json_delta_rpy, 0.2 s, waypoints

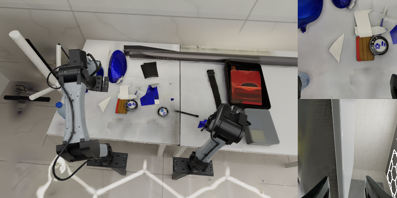R 224 -510 82, -3 -98 -17, 1 -17 99, 41. L 280 275 296, 45 1 -89, -1 -100 -1, 98. Camera -137 0 931, 50 3 -87, 8 -100 0

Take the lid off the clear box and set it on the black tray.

{"right": {"position": {"x": 8.4, "y": -8.7, "z": -0.6}, "rotation": {"roll": 0.0, "pitch": -1.2, "yaw": 2.6}}}
